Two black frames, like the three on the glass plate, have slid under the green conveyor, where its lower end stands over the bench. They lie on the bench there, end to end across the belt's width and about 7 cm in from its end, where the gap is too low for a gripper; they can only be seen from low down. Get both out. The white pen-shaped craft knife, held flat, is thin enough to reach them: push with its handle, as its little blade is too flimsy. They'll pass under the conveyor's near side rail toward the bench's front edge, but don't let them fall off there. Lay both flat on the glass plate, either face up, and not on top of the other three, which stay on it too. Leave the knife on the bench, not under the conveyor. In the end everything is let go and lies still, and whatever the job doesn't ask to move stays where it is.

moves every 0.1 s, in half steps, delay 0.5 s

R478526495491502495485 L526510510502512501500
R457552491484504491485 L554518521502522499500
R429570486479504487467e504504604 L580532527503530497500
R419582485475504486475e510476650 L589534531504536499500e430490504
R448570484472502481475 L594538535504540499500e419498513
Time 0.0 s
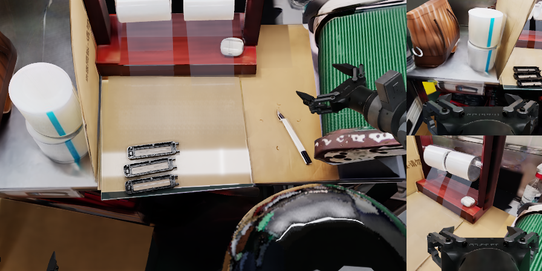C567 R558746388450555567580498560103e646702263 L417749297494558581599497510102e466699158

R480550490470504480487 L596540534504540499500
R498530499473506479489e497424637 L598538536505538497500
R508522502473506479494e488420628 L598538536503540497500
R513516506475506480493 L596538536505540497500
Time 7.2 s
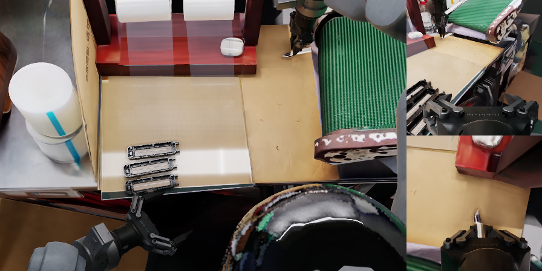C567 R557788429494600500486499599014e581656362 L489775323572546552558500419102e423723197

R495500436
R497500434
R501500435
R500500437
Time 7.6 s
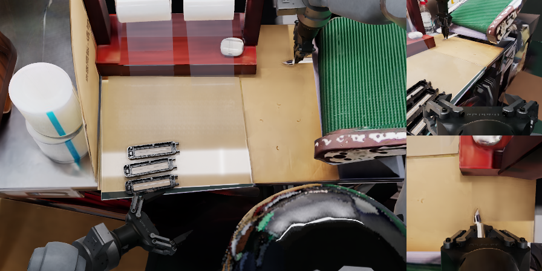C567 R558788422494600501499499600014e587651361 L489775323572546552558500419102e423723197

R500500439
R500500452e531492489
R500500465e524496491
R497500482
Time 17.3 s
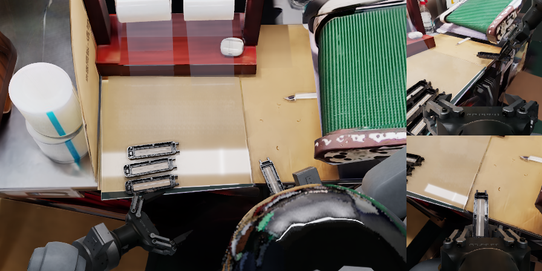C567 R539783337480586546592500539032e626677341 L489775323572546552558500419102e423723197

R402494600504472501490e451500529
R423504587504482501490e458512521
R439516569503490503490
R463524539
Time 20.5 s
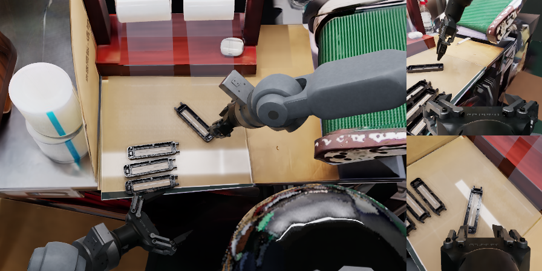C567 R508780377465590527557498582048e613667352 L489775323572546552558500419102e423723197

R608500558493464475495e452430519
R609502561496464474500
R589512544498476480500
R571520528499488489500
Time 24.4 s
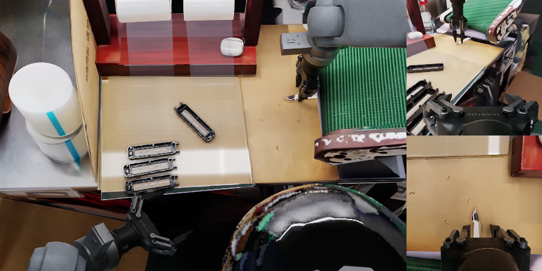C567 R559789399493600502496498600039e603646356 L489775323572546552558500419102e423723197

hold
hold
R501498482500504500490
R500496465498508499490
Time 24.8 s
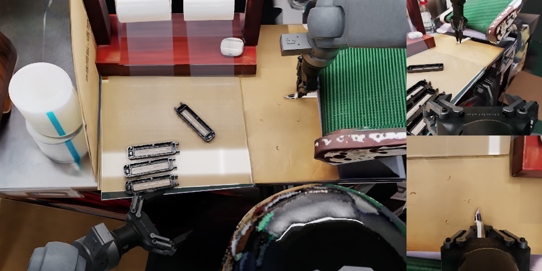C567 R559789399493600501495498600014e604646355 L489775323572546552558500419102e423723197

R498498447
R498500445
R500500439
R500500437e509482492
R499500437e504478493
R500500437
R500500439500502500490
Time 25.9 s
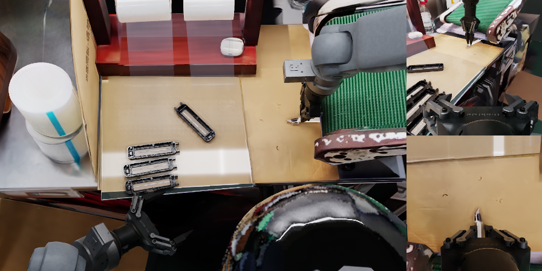C567 R559789381493600501499499600014e610641352 L489775323572546552558500419102e423723197

R500500494
hold
hold
hold
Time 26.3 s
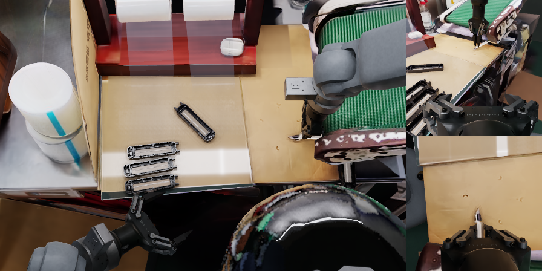C567 R559789370494600501502499600014e612640350 L489775323572546552558500419102e423723197

R480498517502504501490
R461496532500506500490
R439496542502522501490e444502527
R428500543502540501490e439510527
R428502543501544498490
R430502543501544498490
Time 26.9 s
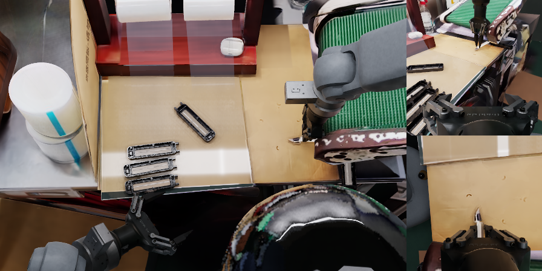C567 R560789369494600501502499600014e611638351 L489775323572546552558500419102e423723197

R454502534502544501490
R476502522502544501490e474502509
R493504515500546500490e473492506
R494502521501544498490
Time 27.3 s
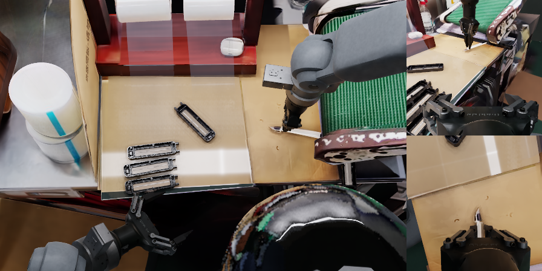C567 R549788375493600502519499598014e602639355 L489775323572546552558500419102e423723197

R495502524501544498490
R492504520502544501490
R491504516502536501490e473492506
R495502511500530500490e467486505
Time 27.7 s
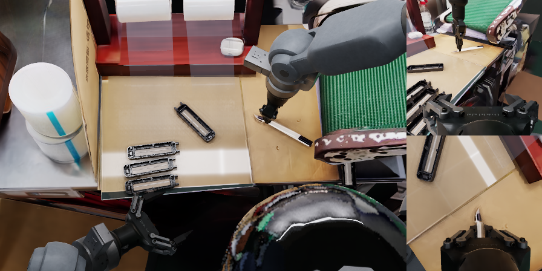C567 R539788381494600504551500586014e596643358 L489775323572546552558500419102e423723197

R500500515501518498490
R500500513502512499490
R500500508502506501490
Re491494501
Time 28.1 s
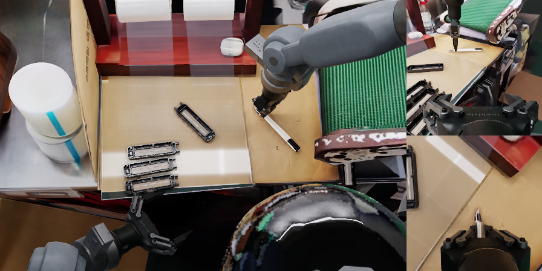C567 R537788384497600505578499562014e593643358 L489775323572546552558500419102e423723197

Re491496501
hold
R499500502500502500521
R500500500500502500521
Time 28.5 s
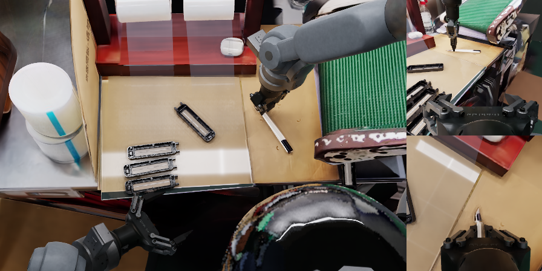C567 R537788386498600506585499552014e590642359 L489775323572546552558500419102e423723197

R500500500500500500518
R502500501500500500506
hold
hold
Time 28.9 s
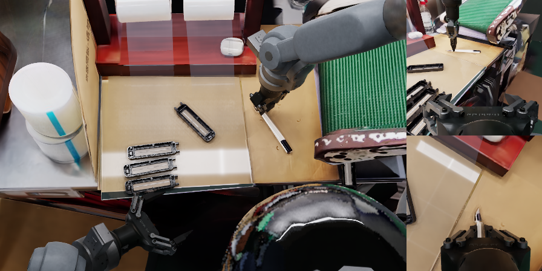C567 R537789386497600506586499552014e589641359 L489775323572546552558500419102e423723197

hold
R504472489
R507444477502502501500
R518454434511514504500
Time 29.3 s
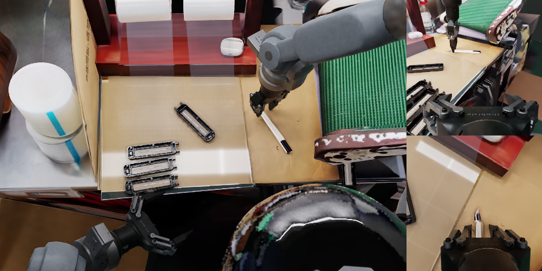C567 R537789386497600506586499551034e589641359 L489775323572546552558500419102e423723197

R529480394521526506500
R538498350519528506500
R534498349519526506500e582546479
R540500355519526506500e574566483
R545504353518530510500
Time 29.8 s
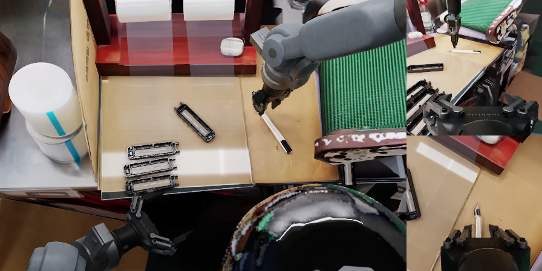C567 R538782384497599510587498548034e593637357 L489775323572546552558500419102e423723197

R572506374517526507510
R599512390511522505510
R620514424511524504516e610556435
R628514445512524502511e639550401
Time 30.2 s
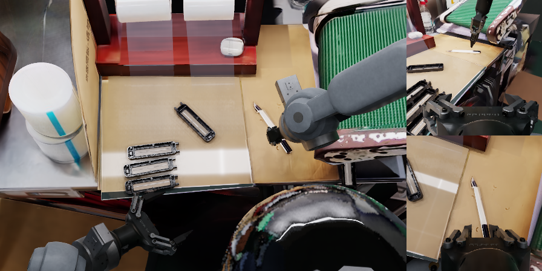C567 R545780363497595530596494528034e607639353 L489775323572546552558500419102e423723197

R616516475506522502507
R594516502502514501500
R559506525506508500500e585496394
R542504519504504499500e573510399
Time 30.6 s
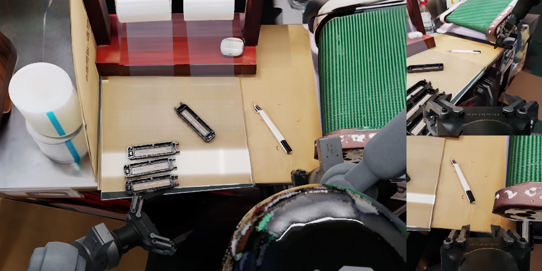C567 R560780344497589545599498510044e617650349 L489775323572546552558500419102e423723197

R522502509
R508500507
hold
hold
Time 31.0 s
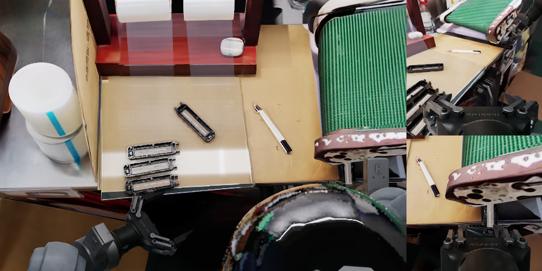C567 R579783341501587550600500500052e638653331 L489775323572546552558500419102e423723197

hold
hold
R501504504
R502510507500502500500
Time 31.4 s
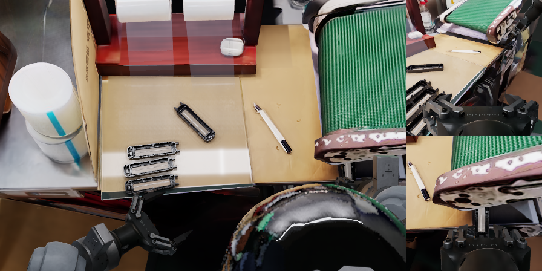C567 R583783342502586551600500498052e646654319 L489775323572546552558500419102e423723197

R503510505e513520479
R503510505e512518483
R506512506
R505510506
R503510505500502500500
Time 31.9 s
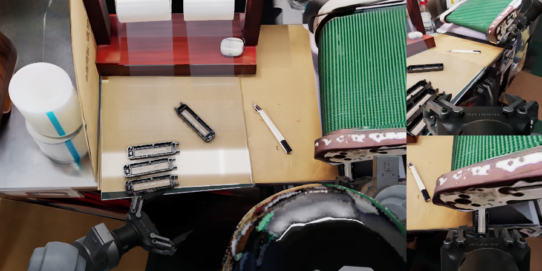C567 R583784343501586551600500498052e647655319 L489775323572546552558500419102e423723197

R502512507
R503512505e498512506
R501510502e500512500
R502512499
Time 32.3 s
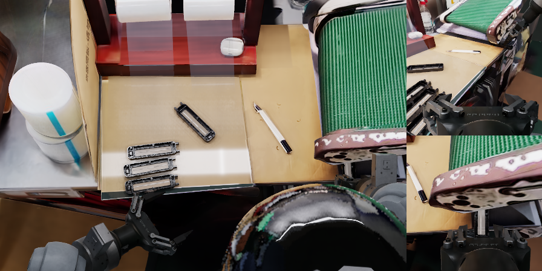C567 R584785344502586551600500497052e648657318 L489775323572546552558500419102e423723197

R502512499
R501512498
R501512498
R501514498e499516502
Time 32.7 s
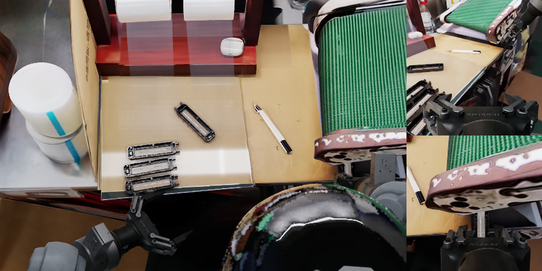C567 R584787346502586551600500496052e646658320 L489775323572546552558500419102e423723197

R500500500
R500500500500500500500
hold
hold
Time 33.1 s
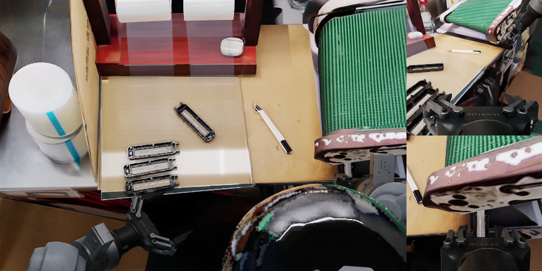C567 R584789346502586551600500496052e645659322 L489775323572546552558500419102e423723197

R501500498500500500460
R501498498500500500460e501500498
R501500498500500500460
R499500498498500499470
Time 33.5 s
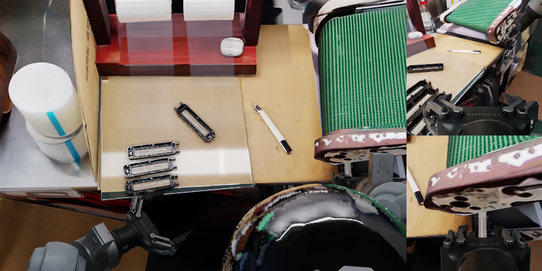C567 R583789347501585552600501496052e646660321 L489775323572546552558500419102e423723197

R499500498498500499470
R499500498500500500470
hold
hold
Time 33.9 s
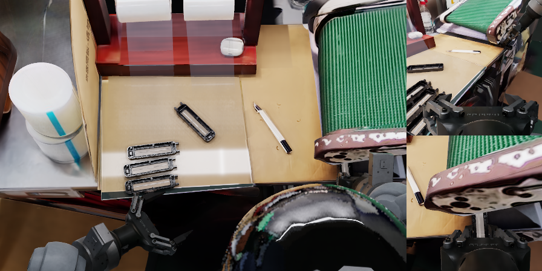C567 R583789347501585552600501496031e646660321 L489775323572546552558500419102e423723197

hold
R501498477
R500496458
R500498437
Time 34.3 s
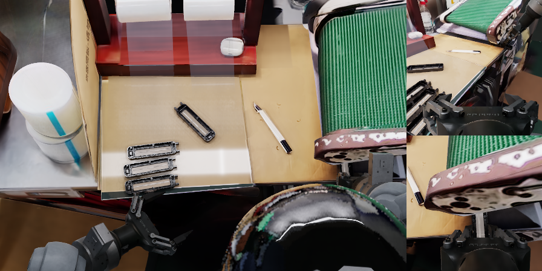C567 R583789347502585552600501496031e645660321 L489775323572546552558500419102e423723197

R501500429e509522486
R503502421e510526482
R507502423
R482484449498500499490
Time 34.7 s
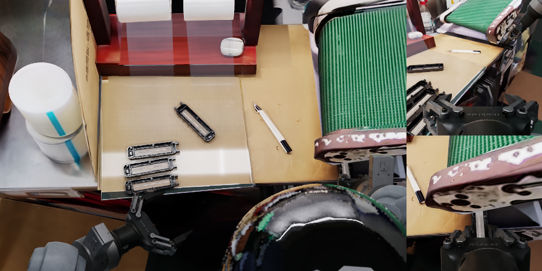C567 R583789345501585553600501496031e645660321 L489775323572546552558500419102e423723197

R458466474498496499490e501514498
R411466496499484504490e481532521
R389478499499476502490
R367484509499468502490
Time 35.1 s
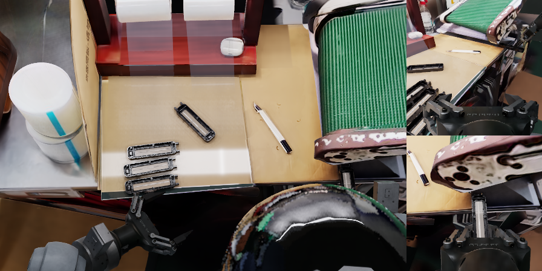C567 R583788332501585553600501496031e646664321 L489775323572546552558500419102e423723197

R366486513499466502490e440554553
R384488550503466503490e472522523
R404496575501470504490
R416496608503472503490
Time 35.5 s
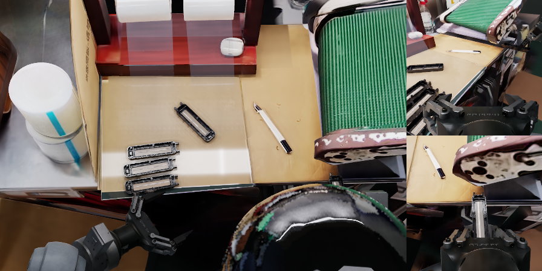C567 R573784327499585552600500503031e642670325 L489775323572546552558500419102e423723197

R421494620506472502490
R426494624506472502490
R427496622506472502490e487488515
R428496624506472500490e483496516
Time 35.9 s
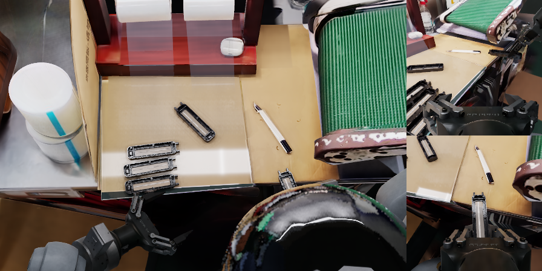C567 R549782331485587548596501528031e631677337 L489775323572546552558500419102e423723197

R429498621504474501490
R427496620504474501490
R431496623504474499490
R441506603504482501490
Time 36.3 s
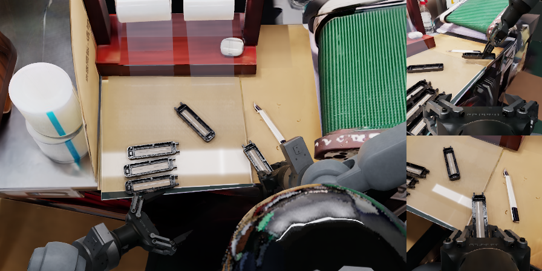C567 R532782350474586543587502549031e627671342 L489775323572546552558500419102e423723197

R455514586506490502490e463518520
R474522551e476526511
R484522531
R493512515
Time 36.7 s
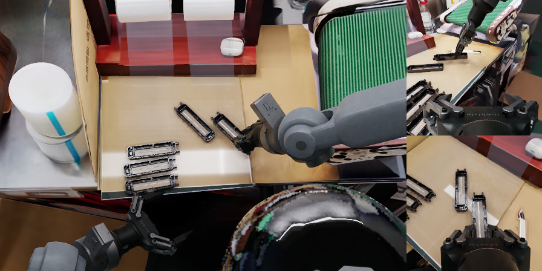C567 R519783368466586537576502565031e622669346 L489775323572546552558500419102e423723197

R497502510
R498500506
R499500504
hold
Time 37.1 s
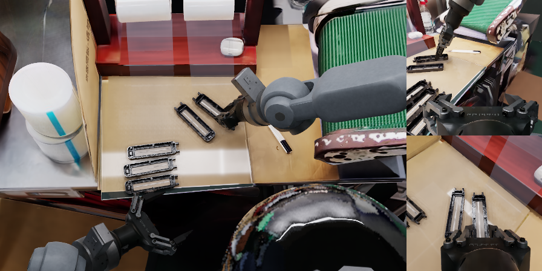C567 R509786384462585535569501572031e614671351 L489775323572546552558500419102e423723197

hold
hold
R499500502500500500518
R500500500500500500518
